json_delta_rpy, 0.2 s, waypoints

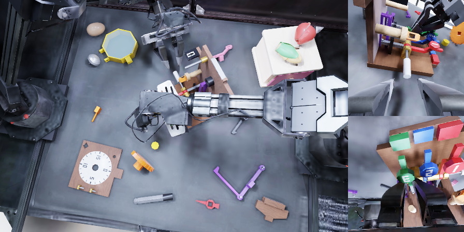R 49 -30 55, 21 -41 -89, 92 38 4, 8. L 199 37 53, -80 -37 -47, -53 81 26, 33. Camera -128 -18 718, 23 4 -97, 13 -99 -1

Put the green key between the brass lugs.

{"right": {"position": {"x": -1.4, "y": 2.2, "z": -11.4}, "rotation": {"roll": -0.7, "pitch": -0.8, "yaw": 0.8}, "grip": 0.00}, "left": {"position": {"x": -0.5, "y": -0.1, "z": -0.4}, "rotation": {"roll": 0.0, "pitch": -0.2, "yaw": -0.1}, "grip": 0.51}}
